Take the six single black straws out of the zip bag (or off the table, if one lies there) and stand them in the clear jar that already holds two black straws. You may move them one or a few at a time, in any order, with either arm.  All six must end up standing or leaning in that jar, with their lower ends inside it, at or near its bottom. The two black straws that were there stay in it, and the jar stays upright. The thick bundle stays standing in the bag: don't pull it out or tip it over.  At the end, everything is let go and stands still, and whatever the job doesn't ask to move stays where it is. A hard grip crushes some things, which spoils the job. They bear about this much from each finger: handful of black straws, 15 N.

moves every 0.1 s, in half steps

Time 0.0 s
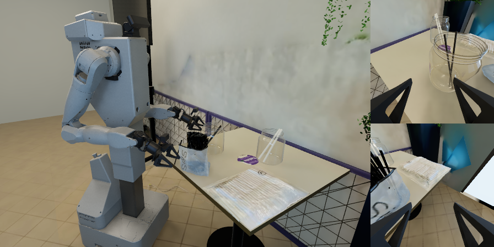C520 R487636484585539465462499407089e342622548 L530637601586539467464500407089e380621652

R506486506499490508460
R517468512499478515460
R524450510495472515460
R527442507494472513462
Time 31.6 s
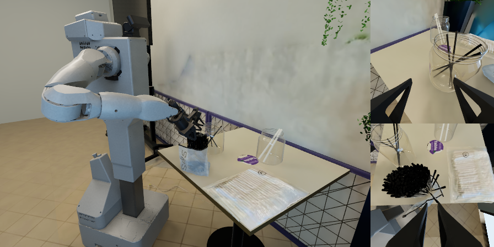C520 R510616506552581527548498413021e393554431 L530637601586539467464500407089e380621652

R494504487503506503500
R494506487
R494506487501504503500e495484496
R495504490e498482495
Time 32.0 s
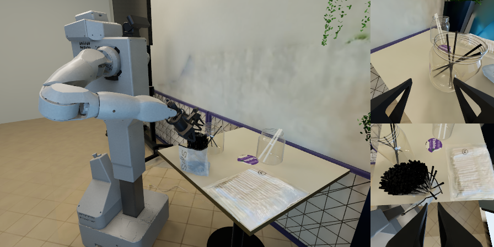C520 R508618504551582527547500412021e391553430 L530637601586539467464500407089e380621652

R500496494
R508488496
R504494499
hold
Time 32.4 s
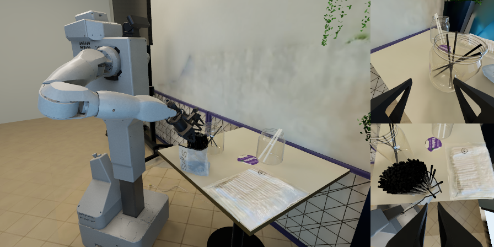C520 R508617503552581526546499411021e391552430 L530637601586539467464500407089e380621652

hold
hold
R508516503511502504500
R514532503522502510500
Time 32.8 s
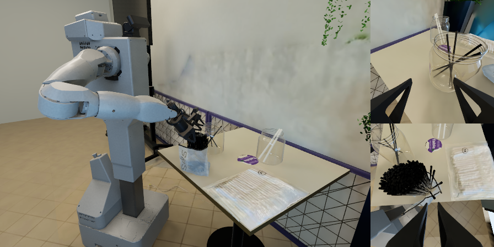C520 R509618503551581530545505411021e392552430 L530637601586539467464500407089e380621652

R520534503518502510500
R523528512510500508500
R516516520505498504500
R511508518
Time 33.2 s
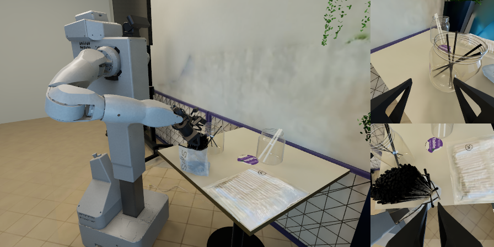C520 R514622504548580535544512411021e396554431 L530637601586539467464500407089e380621652

R503504510502498501486
R500504506502498501486
R499504502500500500494
R497504501
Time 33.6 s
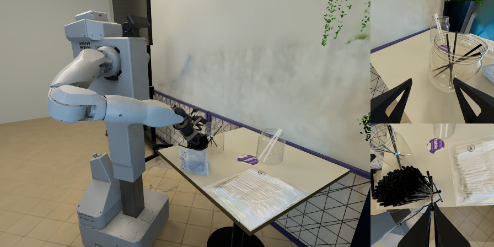C520 R514622505548580536545513412005e397555431 L530637601586539467464500407089e380621652

R497504503
R497504501
R497478497
R496454494
R491426489500494500500
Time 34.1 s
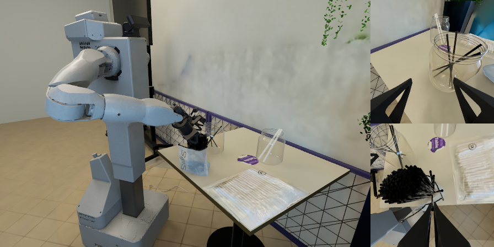C520 R512619505546581537545515412005e396553430 L530637601586539467464500407089e380621652

R498402482499488496500
R497388478498482495500
R497388473494480494500
R497386472493480491500
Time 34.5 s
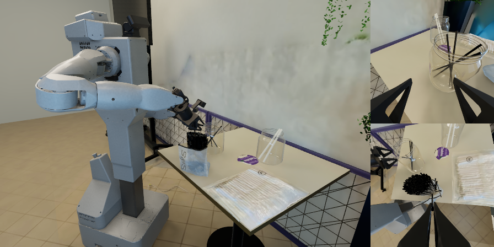C520 R511597502542579544556515419005e392545428 L530637601586539467464500407089e380621652

R498386474494480492500
R497388473494478492500
R498388474493478491500e492450493
R501402473492484493500e496454494
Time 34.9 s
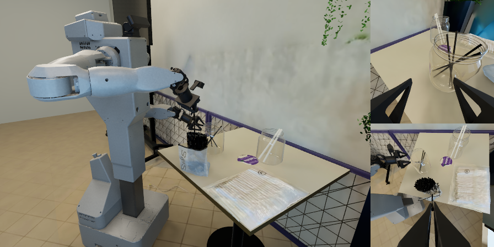C520 R509576499538578550569512428005e390537427 L530637601586539467464500407089e380621652

R500410475494486494500
R502442482496492494500
R505480487495498496500
R503502492
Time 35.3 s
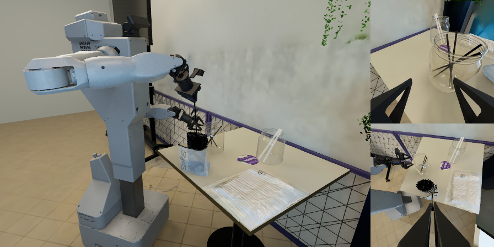C520 R510565497538577550573508432005e390532427 L530637601586539467464500407089e380621652

R499510496
R501504496
R501504496
R501504496
R501504496
R501504496
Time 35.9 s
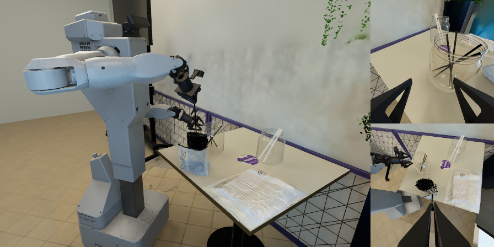C520 R510566496538578550573508432005e390532427 L530637601586539467464500407089e380621652

hold
hold
hold
hold
R510500527499496497500
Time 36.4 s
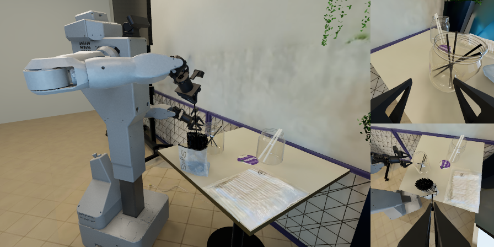C520 R510566496538578549573507432005e391532427 L530637601586539467464500407089e380621652

R520498553497492497500
R525498574497490497500
R523496586499488496500
R519496579501488496500
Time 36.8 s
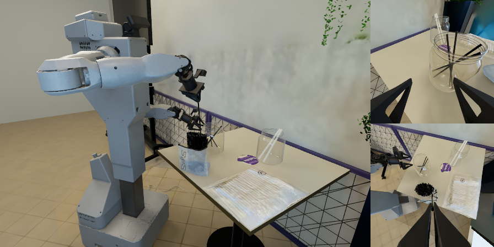C520 R515567508538579549577503436005e400533428 L530637601586539467464500407089e380621652

R517496578501488498500e560484510
R522494577501488498500e566478512
R522488577501488496500
R528476579500488494500
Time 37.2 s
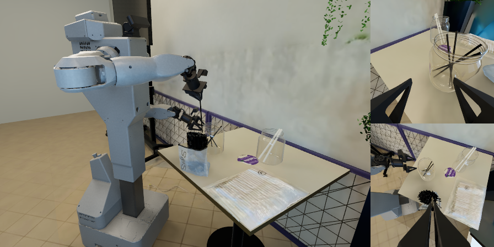C520 R519568521536579550581501442005e412531430 L530637601586539467464500407089e380621652

R524488578499488496500
R523492576501488496500e565476520
R520494577501488498500e564472522
R523486574499490496500
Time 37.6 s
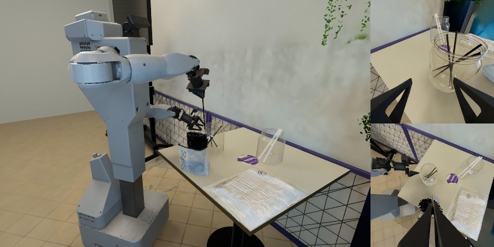C520 R523568535534579551585498448005e424529434 L530637601586539467464500407089e380621652

R526480572500490494500
R520490577501488498500
R522494577501490498500
R521494573499490497500e562476534
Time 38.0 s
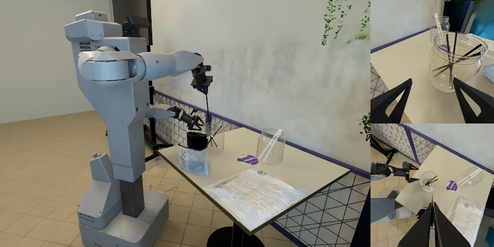C520 R528566548533578553588494454005e436527440 L530637601586539467464500407089e380621652

R519496574501488498500e562472536
R523488576499490496500
R524486572499490496500
R517506574501490498500
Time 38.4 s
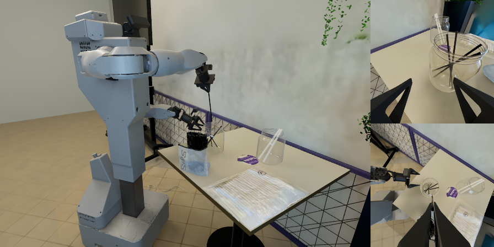C520 R533566561531578554591491460005e448525447 L530637601586539467464500407089e380621652

R522520571501490498500
R522526565499492497500
R518546546498494499500
R514564532
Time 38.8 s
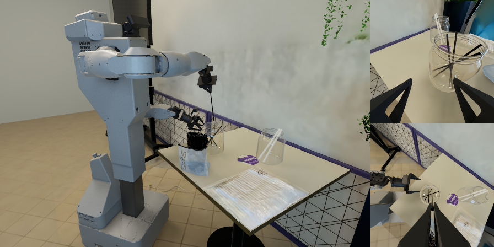C520 R537571572530578555593489465005e456526454 L530637601586539467464500407089e380621652

R514574522
R514576513
R512572515
R514570515
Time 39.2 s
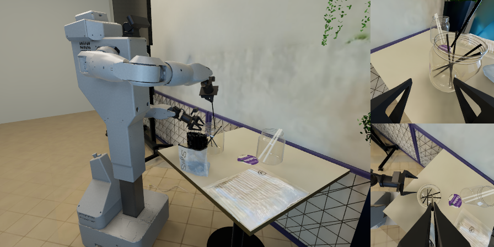C520 R540586574530578555593490464005e459534457 L530637601586539467464500407089e380621652

R511572518e508566520
R512574515e504576518
R507582515
R507584515
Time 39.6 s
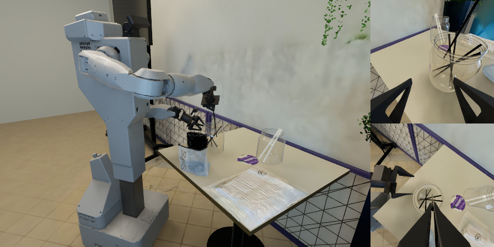C520 R543601576530578554593490464005e460546461 L530637601586539467464500407089e380621652

R509576516
R511570517e500568525
R514568515e495576526
R507576515
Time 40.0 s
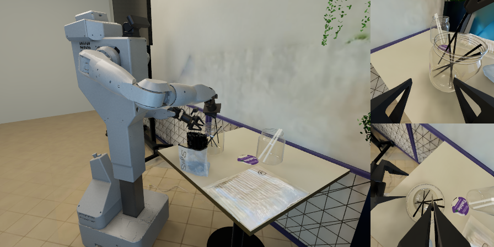C520 R546614578531578555592488464005e461556465 L530637601586539467464500407089e380621652

R498556512
R497526509
R504508508e493528508
R504504506501498498517e493530508
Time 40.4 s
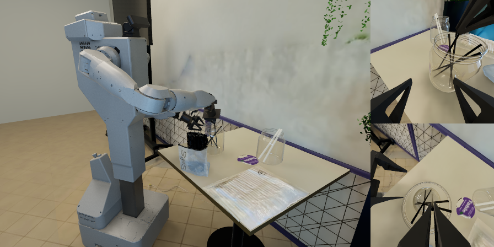C520 R547619579531578555593489464008e460561467 L530637601586539467464500407089e380621652

R502510505501500498517
R487498500499500502510
R491466497
R491444495
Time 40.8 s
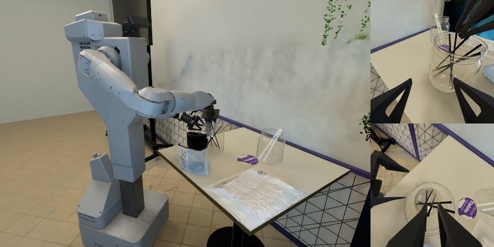C520 R544619580529579554593489465021e459563467 L530637601586539467464500407089e380621652

R497434490
R499458491
R496486499
R495496502
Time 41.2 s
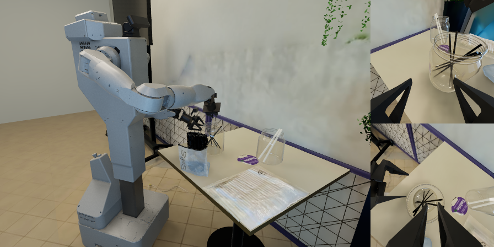C520 R546610578532578554593487465021e459559465 L530637601586539467464500407089e380621652

R492502504
R497500503
R497500503
hold
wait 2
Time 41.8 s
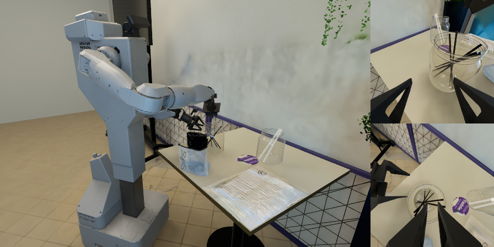C520 R545611578531578555593488464021e459559465 L530637601586539467464500407089e380621652

hold
hold
hold
R490500473501504503500
R483500445501510503500
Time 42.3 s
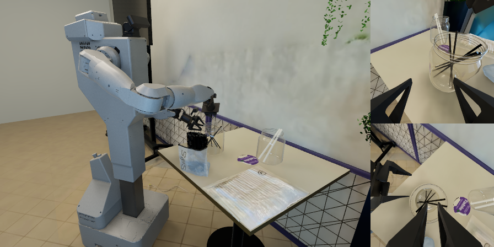C520 R543611577530578555593490464021e457559463 L530637601586539467464500407089e380621652

R479502421499516502500
R481504413499518502500
R483502422501516503500
R479500427501516503500
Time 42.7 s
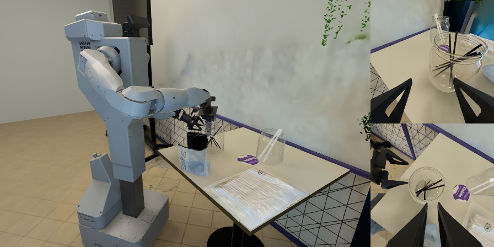C520 R539612562535578552588491454021e447560454 L530637601586539467464500407089e380621652

R479502425501516503500
R477502426501516504500
R480502423499516504500e447480458
R480500423501516503500e447476458
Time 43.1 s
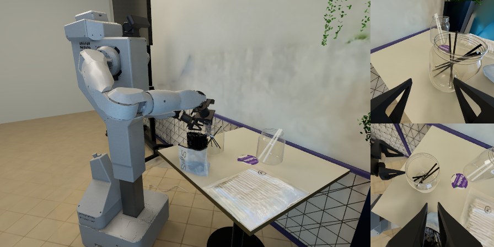C520 R533613548537579548583495445021e436560446 L530637601586539467464500407089e380621652

R480500423501516503500
R483494420500516500500
R483494422500516500500
R478498423499516502500
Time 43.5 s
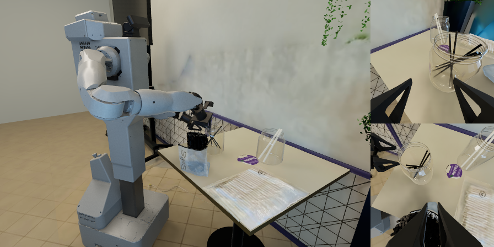C520 R530612534541580544577496436021e425556439 L530637601586539467464500407089e380621652

R476502422501516503500
R478502423501516503500
R479500421499516502500e443476474
R480502423499516502500e445474477
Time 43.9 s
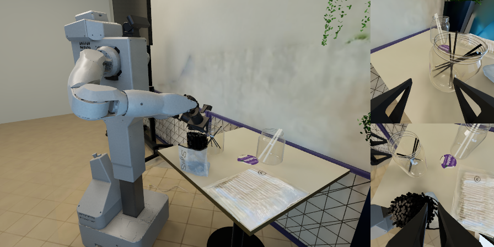C520 R524614520543581541570499429021e414554435 L530637601586539467464500407089e380621652

R479504431499514502500
R487500440500514500500
R489498452500510500500
R495498471
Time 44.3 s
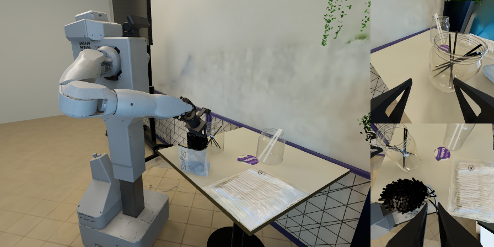C520 R521614509545581537564499423021e406551432 L530637601586539467464500407089e380621652

R498502476500504500500
R497504478501506498500
R495504479
R495506479500504500500
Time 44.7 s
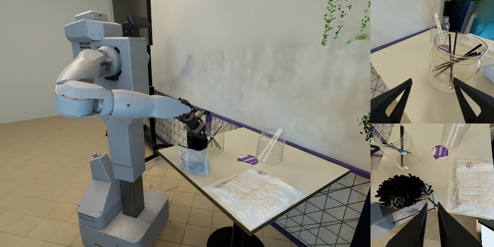C520 R520615506546581536562499422021e404551431 L530637601586539467464500407089e380621652

R496504480500504500500
R500504483
R498504482500504500500
R498504482
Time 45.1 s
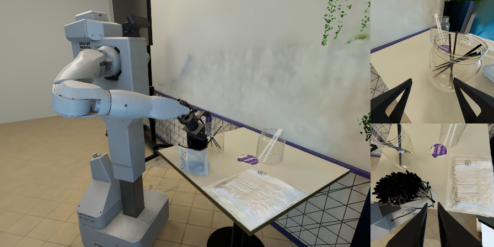C520 R520615503547581535561499421021e402551431 L530637601586539467464500407089e380621652

R498502489
R502500494
R503498497
R503498497
R503498497
R503498497
R503498497
R503500497
hold
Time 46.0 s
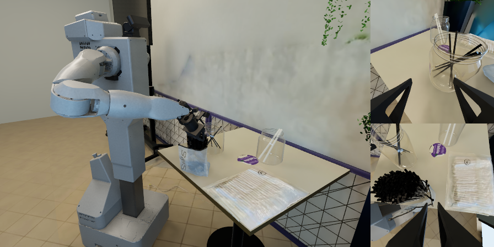C520 R519616502547581535560499420021e401551431 L530637601586539467464500407089e380621652

hold
hold
R499514502510500508500
R497530503522500516500
R504536506521502518500
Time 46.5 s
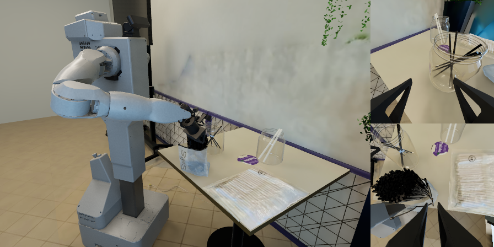C520 R519619501542580542559510420021e402552431 L530637601586539467464500407089e380621652

R512534515516502514500
R511518523508500507500
R510508520
R504502512502498501486
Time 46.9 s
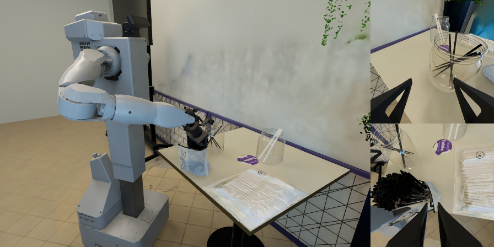C520 R521622504539580546559517421017e405554432 L530637601586539467464500407089e380621652

R502500507502498501486
R499500502500500500494
hold
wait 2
R501476496
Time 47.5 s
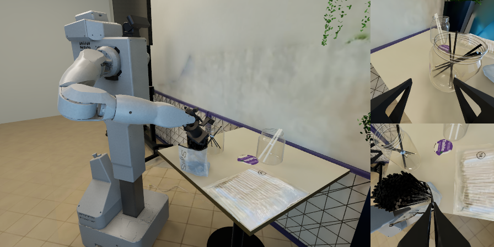C520 R521622504539580546559517421005e405553432 L530637601586539467464500407089e380621652

R503452492
R505422491503494499500
R512396485501488496500
R514384477500484494500
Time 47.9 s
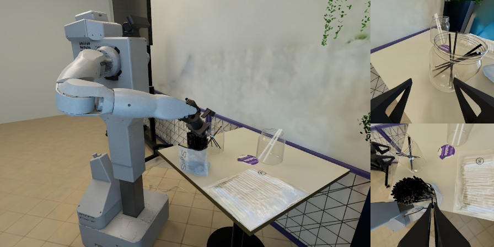C520 R521609504535579551563521425005e405549431 L530637601586539467464500407089e380621652

R514384477498480493500
R513384475496478492500
R515384474496478492500
R516382472496480492500
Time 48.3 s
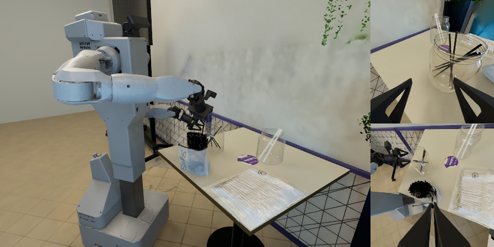C520 R522586502528577558575520437005e406540430 L530637601586539467464500407089e380621652

R516382472498480493500
R514398477498484493500
R515416480496488492500
R510454491498492495500
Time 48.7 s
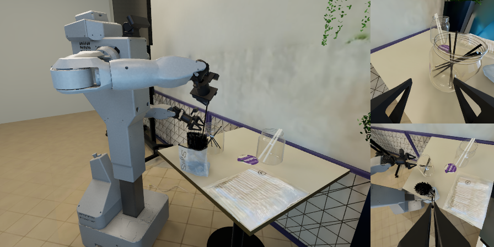C520 R524567497525576561582517445005e408532429 L530637601586539467464500407089e380621652

R505484498
R503504499
R501506498
R501504496
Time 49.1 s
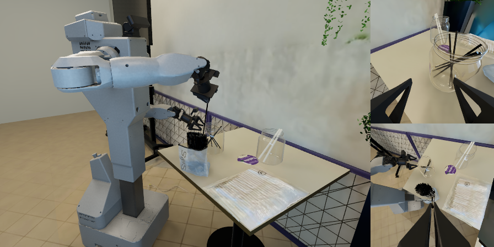C520 R524566497525575561583517446005e409531429 L530637601586539467464500407089e380621652

hold
hold
hold
hold
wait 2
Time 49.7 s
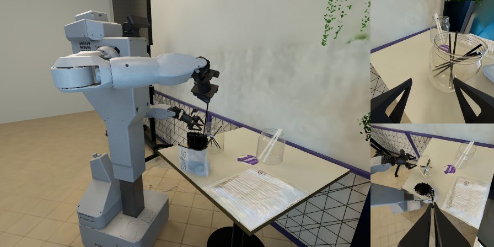C520 R525566497525576560583516446005e409531429 L530637601586539467464500407089e380621652

hold
hold
R507498530499498497500
R511498559499494496500
R512498580502490494500
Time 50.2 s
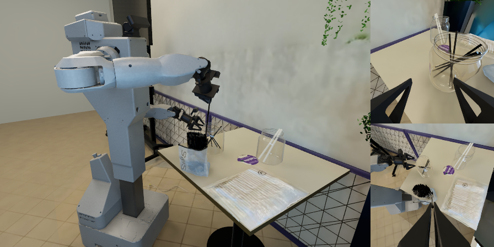C520 R527567502526576559584512447005e412532430 L530637601586539467464500407089e380621652

R510494588504488495500
R511492584505490498500
R510494582505490498500
R509494584504490495500
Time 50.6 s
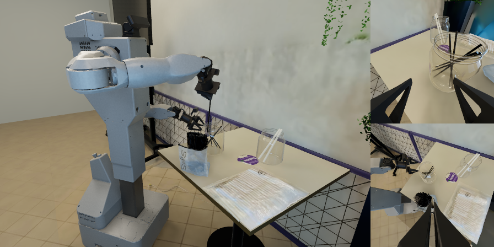C520 R530567517525575561588509453005e421533433 L530637601586539467464500407089e380621652

R509494584503490497500e545490516
R509492584505490498500e547486518
R509490584504490495500
R512484582504492495500
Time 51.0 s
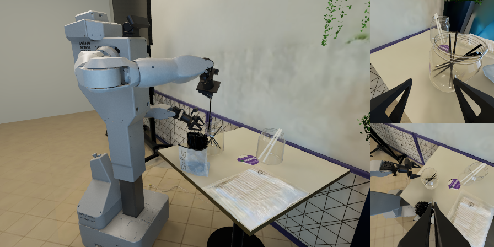C520 R532568532524574563590507458005e430533437 L530637601586539467464500407089e380621652

R509486584506490496500
R509492584505490498500
R510492582503490497500e550488528
R507494583503490497500e551486530
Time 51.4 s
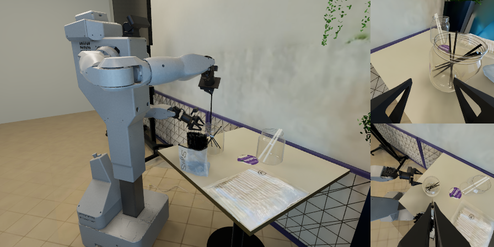C520 R535567547522572565593504464005e440533442 L530637601586539467464500407089e380621652

R509494579503492497500
R513486579504492495500
R511498578504492495500
R509512577503492497500
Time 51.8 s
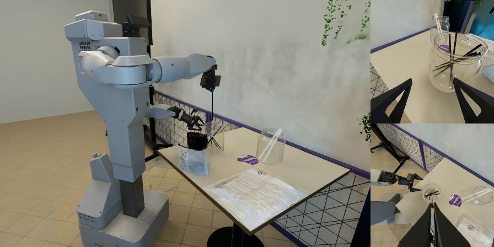C520 R538566561523571567595499469005e449533448 L530637601586539467464500407089e380621652

R510518575503492499500
R508540556503494499500
R506558542
R502574530
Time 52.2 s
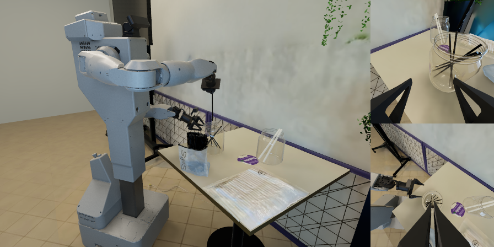C520 R539574573521569569596499473005e456537454 L530637601586539467464500407089e380621652

R504548512
R502542511
R504556512
R509568516
